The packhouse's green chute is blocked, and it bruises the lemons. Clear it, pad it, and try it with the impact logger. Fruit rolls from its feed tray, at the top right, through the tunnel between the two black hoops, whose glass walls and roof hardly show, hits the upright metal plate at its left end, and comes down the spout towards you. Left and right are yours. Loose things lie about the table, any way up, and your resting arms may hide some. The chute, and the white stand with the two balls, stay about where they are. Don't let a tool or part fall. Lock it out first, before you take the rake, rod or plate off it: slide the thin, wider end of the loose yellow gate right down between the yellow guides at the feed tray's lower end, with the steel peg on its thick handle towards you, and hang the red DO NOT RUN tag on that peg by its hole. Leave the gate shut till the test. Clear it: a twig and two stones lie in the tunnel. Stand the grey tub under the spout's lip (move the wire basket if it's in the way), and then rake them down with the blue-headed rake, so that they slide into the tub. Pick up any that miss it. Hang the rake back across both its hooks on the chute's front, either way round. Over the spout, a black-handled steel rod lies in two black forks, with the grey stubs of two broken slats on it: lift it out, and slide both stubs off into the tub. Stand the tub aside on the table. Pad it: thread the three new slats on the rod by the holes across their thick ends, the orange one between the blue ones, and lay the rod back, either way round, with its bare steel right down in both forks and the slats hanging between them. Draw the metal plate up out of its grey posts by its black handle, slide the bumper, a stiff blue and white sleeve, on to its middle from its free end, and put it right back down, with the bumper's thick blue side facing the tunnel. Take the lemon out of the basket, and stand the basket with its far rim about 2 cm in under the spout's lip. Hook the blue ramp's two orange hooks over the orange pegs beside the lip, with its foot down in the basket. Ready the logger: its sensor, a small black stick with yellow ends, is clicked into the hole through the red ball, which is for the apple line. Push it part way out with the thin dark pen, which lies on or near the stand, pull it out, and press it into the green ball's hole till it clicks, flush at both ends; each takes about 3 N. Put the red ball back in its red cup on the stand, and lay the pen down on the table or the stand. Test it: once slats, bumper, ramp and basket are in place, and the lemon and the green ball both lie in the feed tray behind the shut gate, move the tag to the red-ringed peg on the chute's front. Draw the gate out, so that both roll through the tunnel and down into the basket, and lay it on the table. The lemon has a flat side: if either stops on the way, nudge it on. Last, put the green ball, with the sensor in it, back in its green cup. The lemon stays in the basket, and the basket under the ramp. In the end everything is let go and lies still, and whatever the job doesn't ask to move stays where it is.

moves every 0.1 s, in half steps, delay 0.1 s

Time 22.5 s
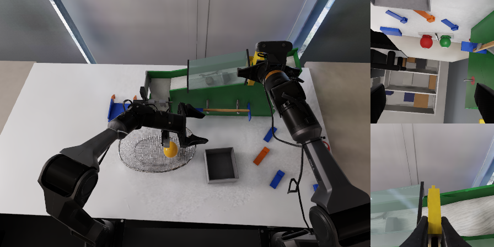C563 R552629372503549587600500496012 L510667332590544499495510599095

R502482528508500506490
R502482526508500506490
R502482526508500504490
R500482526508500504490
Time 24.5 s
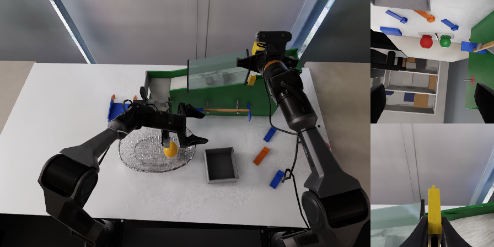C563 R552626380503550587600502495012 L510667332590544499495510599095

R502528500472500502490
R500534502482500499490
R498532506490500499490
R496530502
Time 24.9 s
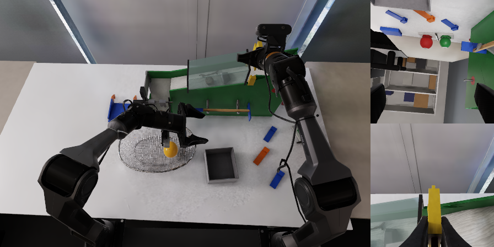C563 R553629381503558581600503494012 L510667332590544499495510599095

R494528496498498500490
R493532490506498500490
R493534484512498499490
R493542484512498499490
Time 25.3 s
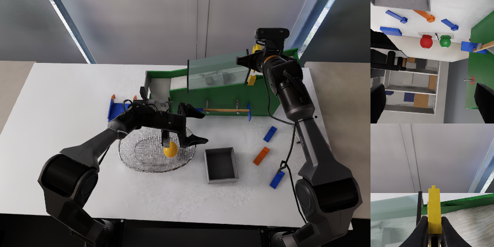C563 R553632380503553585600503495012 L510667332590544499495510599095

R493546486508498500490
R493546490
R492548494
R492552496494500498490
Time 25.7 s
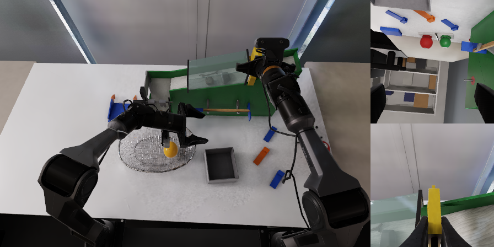C563 R553633379503548588600503495012 L510667332590544499495510599095

R492556496492500498490
R494560498490498499490
R494564498488498499490
R494566500488498499490
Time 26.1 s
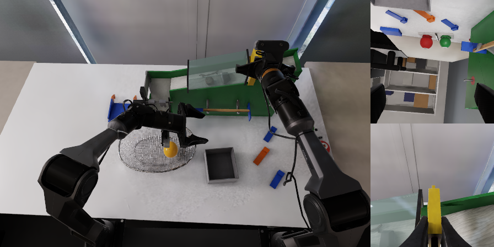C563 R553633378503546589600503495012 L510667332590544499495510599095

R492564500488500499490
R492564500486500499490
R492564500486500499490
R492562500486500499490
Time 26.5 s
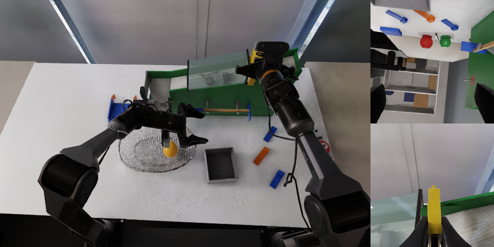C563 R553633378503545589600503495012 L510667332590544499495510599095

R492564500484500499490
R492564500484500499490
R492562500484498497490
R494562500484498497490
R492562502484498499490
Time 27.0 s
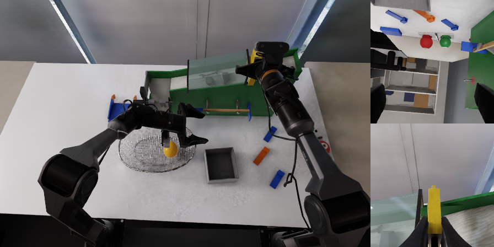C563 R553633378503545589600503495012 L510667332590544499495510599095

R494562502484500499490
R494562500484500499490
R494562500484500499490
R494562502484500499490
R500500500500500500490
hold
R498508500
R498508500
R498500500494500498490
R496490498490500499490
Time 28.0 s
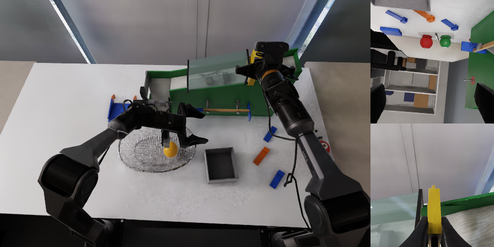C563 R553633378503545589600503496012 L510667332590544499495510599095

R494484494484500499490
R493482490482500499490
R493492488486498499490
R493504490490498499490
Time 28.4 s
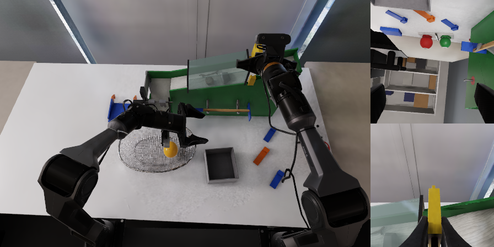C563 R552628378503549587600503495012 L510667332590544499495510599095

R494512492492498498490
R496512494494498498490
R496510494
R494508496
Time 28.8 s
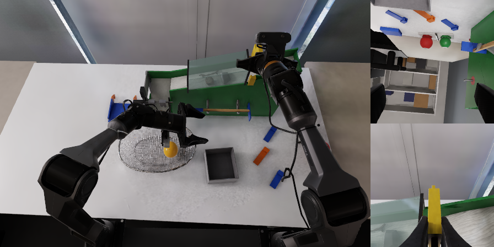C563 R552629378503550586600502495012 L510667332590544499495510599095

R496508496
R496506496
R496502498
hold
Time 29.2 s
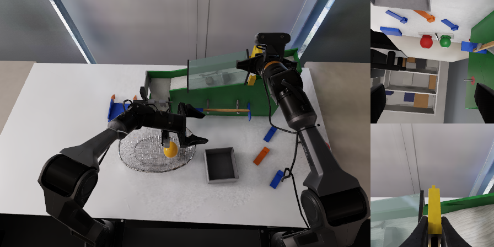C563 R552630378503552585600502495012 L510667332590544499495510599095

hold
R502496504490500501490
R506494506478502501490
R505502510480502501490
R507514510488502503490
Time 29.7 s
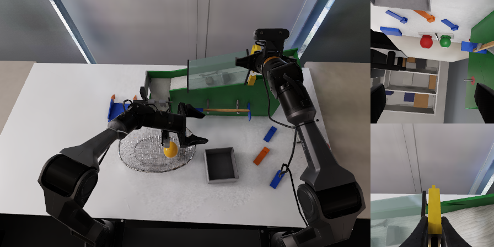C563 R551629379502558581600503496012 L510667332590544499495510599095

R509522510
R506524508
R506526500508500500490
R506528494516500499490
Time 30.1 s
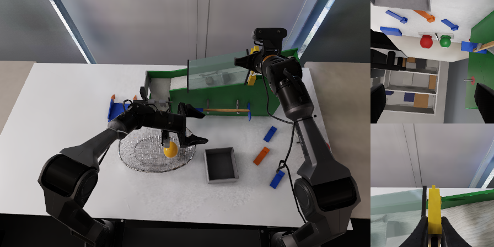C563 R551633379502560580600502496012 L510667332590544499495510599095

R506528492520502501490
R504536492516502499490
R504538496508502500490
R504546500
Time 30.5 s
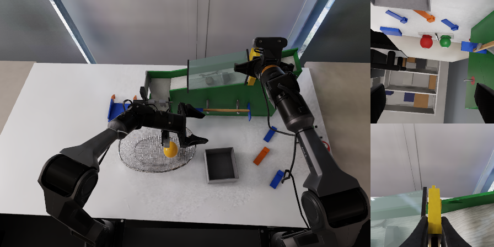C563 R551632378501548587600503497012 L510667332590544499495510599095

R504552502494502498490
R506556500492502498490
R506560500488504499490
R506564500486504499490
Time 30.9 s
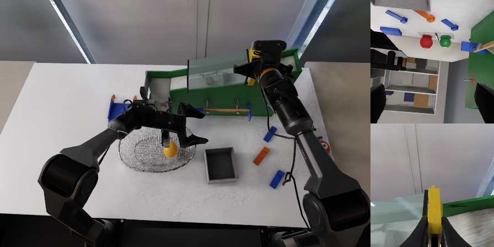C563 R551633379501545589600503498012 L510667332590544499495510599095

R508568498486504499490
R508568498486504499490
R508566498484504499490
R510564495484506499490
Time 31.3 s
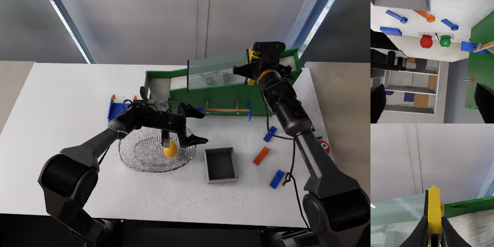C563 R550635379500545589600504498012 L510667332590544499495510599095

R512552497486504497490
R512552497486504497490
R512552497486504497490
R512548497486504497490
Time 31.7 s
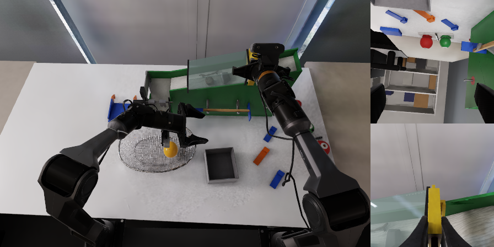C563 R550635379500545589600505498012 L510667332590544499495510599095

R512546497488504497490
R510542497488504497490
R510542497488504497490
R510542497488504497490
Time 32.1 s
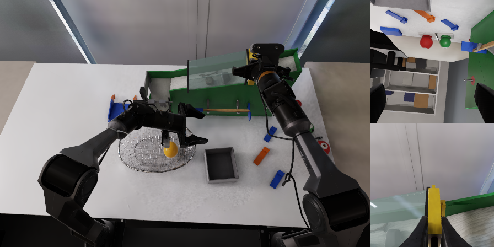C563 R550635379500545589600505498012 L510667332590544499495510599095

R510542497488504497490
R510540497488504497490
R510540497488504497490
R510540497488504497490
R510540497488504497490
R510540497488504497490
R510540497488504497490
R510540497488504497490
R510540497488504497490
R510540497488504497490
R510540495488504497490
R510524493488504497490
R510510491488504497490
R510498491488504497490
R511486489490504497490
R513474487492504496490
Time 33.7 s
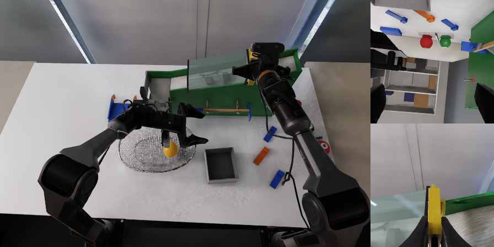C563 R550635379500548588600505497012 L510667332590544499495510599095

R515462487494504496490
R515454485496504496490
R515444485
R515446487
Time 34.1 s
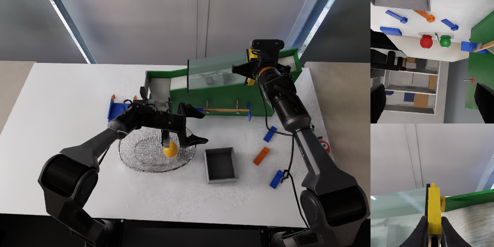C563 R550635379501552585600504497012 L510667332590544499495510599095

R517450487
R517450487506502500490
R517450487506502500490
R517452487506502500490
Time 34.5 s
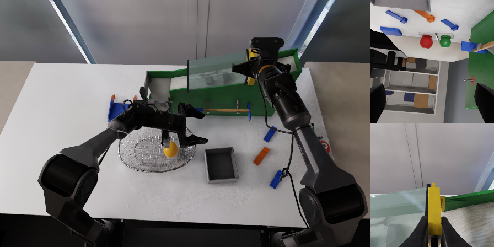C563 R550634379501553585600503497012 L510667332590544499495510599095

R517452487508504500490
R515458489508504500490
R513458489508504500490
R512464491506502500490
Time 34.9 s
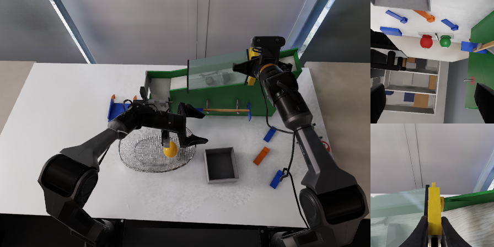C563 R551632377502554584600502496012 L510667332590544499495510599095

R506470498508500502490
R488476507510496503490
R481478509512494503490
R481480509510494503490
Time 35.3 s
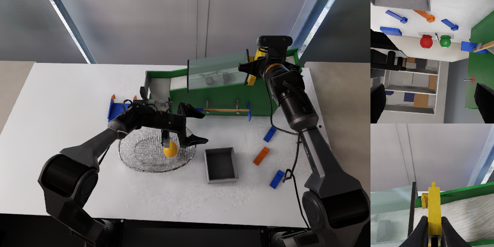C563 R554631376505554584600501493012 L510667332590544499495510599095

R484484507508496502490
R488492503
R494496500
hold
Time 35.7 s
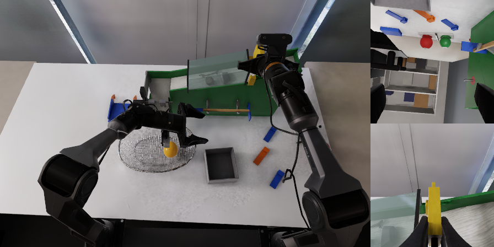C563 R553629377504551586600502495012 L510667332590544499495510599095

hold
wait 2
R498500500484500501490
R494498498468498500490
R494512504470498498490
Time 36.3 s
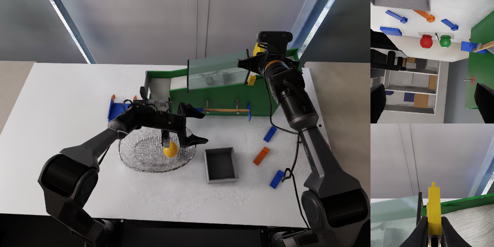C563 R552625377504554584600503494012 L510667332590544499495510599095

R494538506476498499490
R501554510484498499490
R503554512490500499490
R502554502498498498490
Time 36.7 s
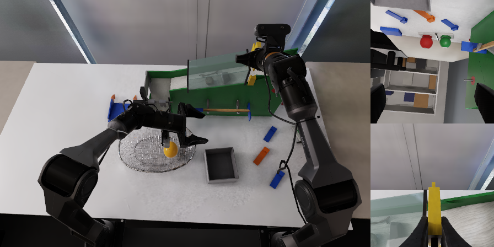C563 R551628378502560580600503495012 L510667332590544499495510599095

R500554496506498498490
R500552494512500497490
R500540494514500499490
R502540496508502500490
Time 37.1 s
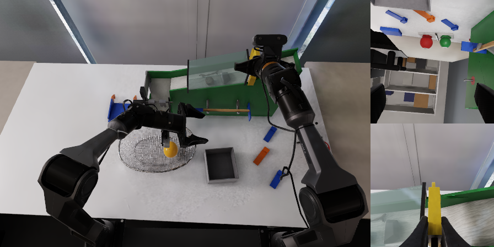C563 R551633377502553585600502496012 L510667332590544499495510599095

R502546500
R504554504492502498490
R504558504490502499490
R504558504488502499490
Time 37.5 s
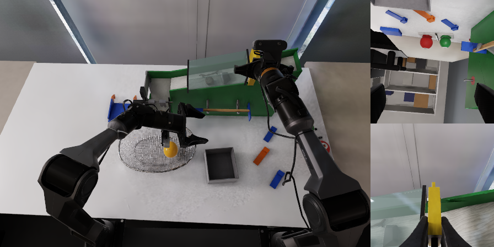C563 R551633377502549587600503496012 L510667332590544499495510599095

R504560504488502499490
R506566504486502497490
R506566504486502497490
R506564502484502497490
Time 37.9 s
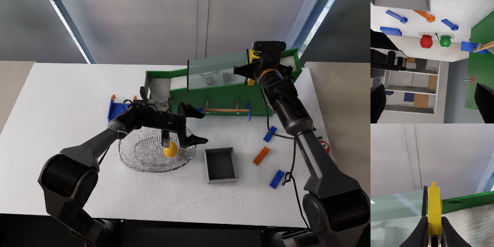C563 R551634378501547588600503497012 L510667332590544499495510599095

R506564500484504497490
R506562500484504497490
R506564500484504499490
R506562500482502497490
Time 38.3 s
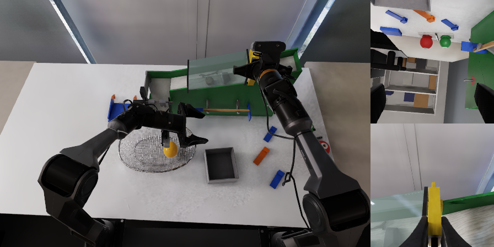C563 R551634378501547588600503497012 L510667332590544499495510599095

R506560498484502497490
R508556498484504497490
R508554498484504499490
R506552498484504499490
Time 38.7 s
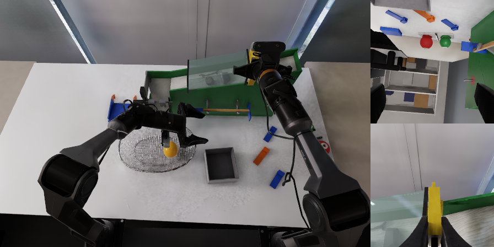C563 R551634378501546589600503498012 L510667332590544499495510599095

R506552498486502499490
R506548498486504499490
R506548498486504499490
R506548498486504499490
R506548498486504497490
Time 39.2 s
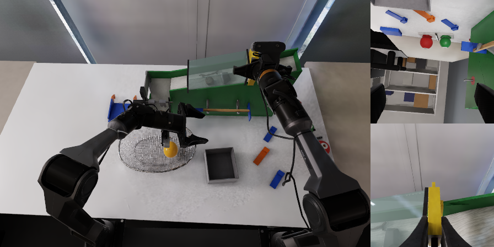C563 R551634378501546589600503498012 L510667332590544499495510599095

R506548498486504497490
R506548498486504499490
R506548498486504499490
R506548498486504499490
R506548498486504499490
R506548498486502497490
R500500500500500500490
hold
R500506500
R502508500
R504498494494502498490
R503488490492502498490
R505480488490502499490
R505476486488502499490
R503470484490502499490
R501464484492502498490
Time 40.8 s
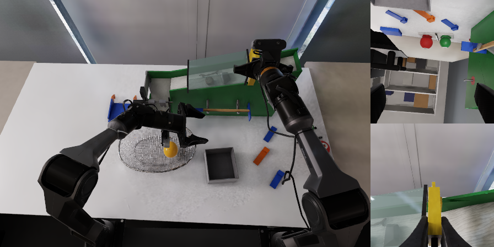C563 R551633378502552586600502497012 L510667332590544499495510599095

R503466484494502498490
R503470484
R503470484
R503470484
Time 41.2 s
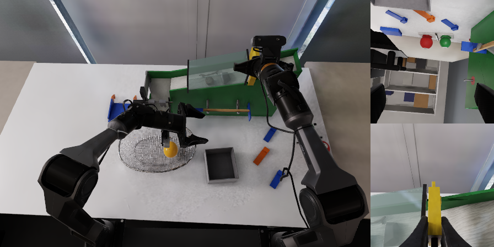C563 R551633378503554584600502496012 L510667332590544499495510599095

R505470484
R505470484
R503474486
R500474492
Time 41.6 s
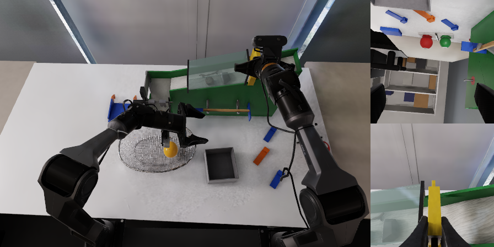C563 R552633377504556583600501495012 L510667332590544499495510599095

R500474494506498502490
R496478502508498502490
R493478510510496501490
R495480510510498501490
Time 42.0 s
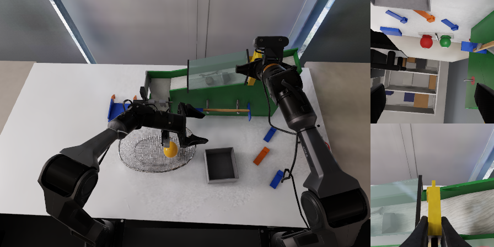C563 R552633374505559581600500494012 L510667332590544499495510599095

R497482510510498501490
R496484506508498502490
R498490504
R500496502
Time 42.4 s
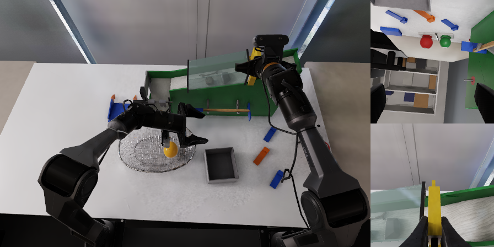C563 R551631376503555583600501496012 L510667332590544499495510599095

hold
hold
R508492500486502501490
R514486501472502500490
R512502505472502500490
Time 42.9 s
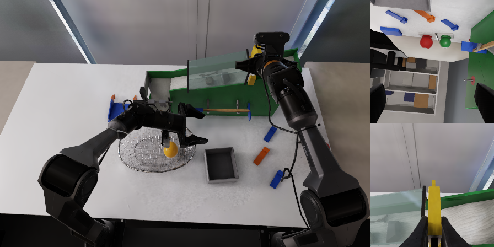C563 R551626376503557582600502495012 L510667332590544499495510599095

R512530507476502499490
R509550512482502499490
R507552514488500499490
R504548508494500500490
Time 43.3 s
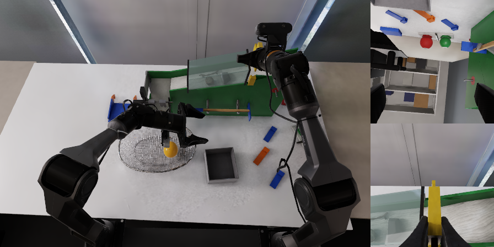C563 R552628377503563578600501495012 L510667332590544499495510599095

R502546502498500500490
R502546496506500500490
R503536490514500499490
R502534494514500499490
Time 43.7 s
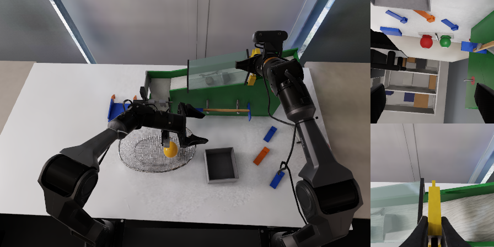C563 R552633376502558581600501496012 L510667332590544499495510599095

R502542500506502500490
R502546502
R504550504
R504546502494502500490
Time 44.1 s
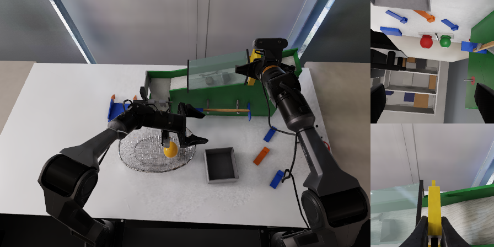C563 R552635377503555584600501496012 L510667332590544499495510599095

R506544504494502500490
R504544506494502498490
R504540506494502498490
R504538506494502498490
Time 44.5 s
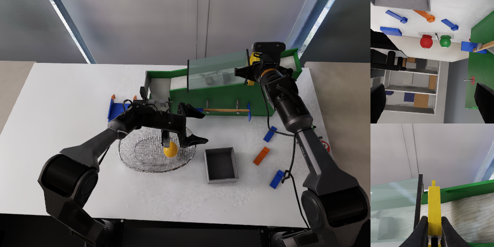C563 R552638377503555584600501495012 L510667332590544499495510599095

R502534506494502500490
R504532504492502500490
R504530504492502500490
R504530504494500498490
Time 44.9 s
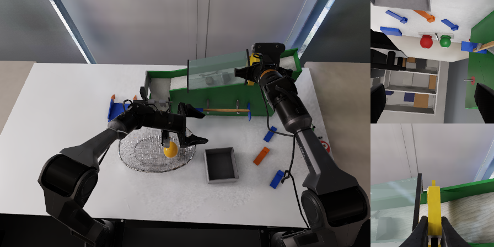C563 R552639377503555584600502495012 L510667332590544499495510599095

R504530504494502498490
R504530504492502500490
R504524504494502500490
R504518502
R504512502
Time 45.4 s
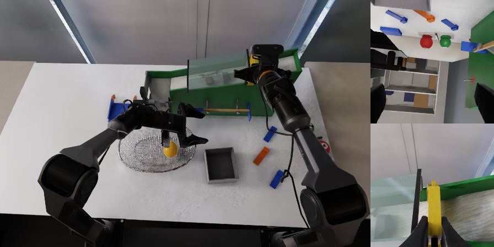C563 R552642378503556582600501495012 L510667332590544499495510599095

R504506502
hold
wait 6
R502498500500500500514
R502498500500500500505
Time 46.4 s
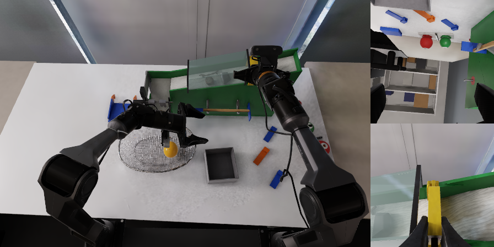C563 R553643378503557582600501495014 L510667332590544499495510599095

hold
R494498498
R494498498
R494500498
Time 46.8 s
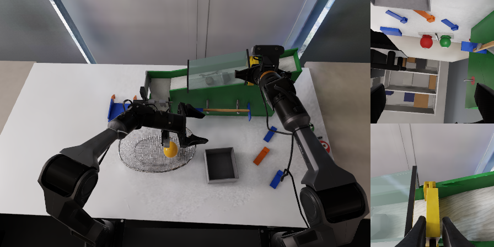C563 R554643378504557582600502494017 L510667332590544499495510599095

R494500498
R494500498
R496500498
R496498498
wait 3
R497472484
R494446470
R496426460
R497414456
R528414460504504500540
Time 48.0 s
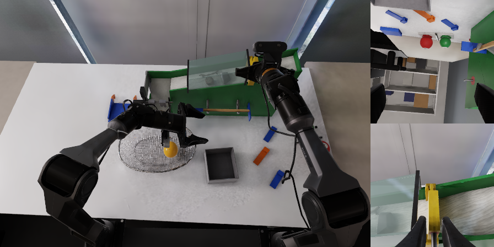C563 R553633374504557582600501494017 L510667332590544499495510599095

R556416465506510498540
R577432473506514498540
R589448481506518498540
R591458487506518498536
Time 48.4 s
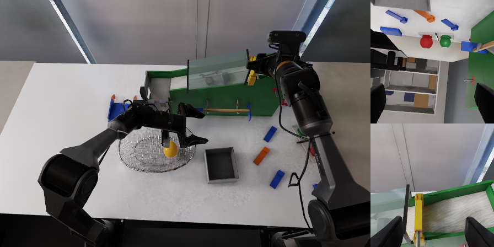C563 R562622370510555583599501488080 L510667332590544499495510599095

R566472490506512498519
R563470486506512498505
R569466484508514498500
R583460481508518498500
